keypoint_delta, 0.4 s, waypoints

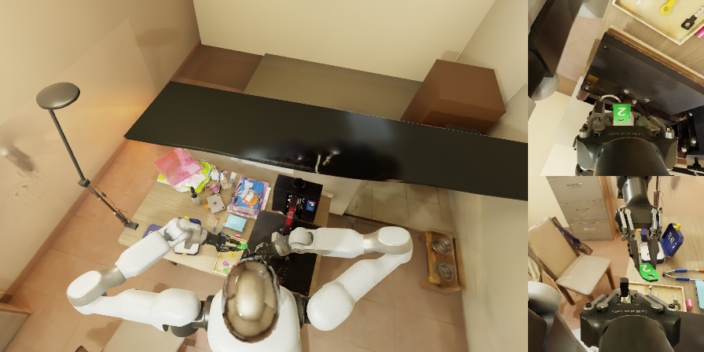R -66 1204 357, -78 62 -5, 7 16 98, 14. L -104 1188 404, 81 58 -4, -12 22 97, 29. Camera 1455, 1 83 56, 100 -1 0

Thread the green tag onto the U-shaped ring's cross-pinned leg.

R500500500501502513499498487 L503499499503497489499503510
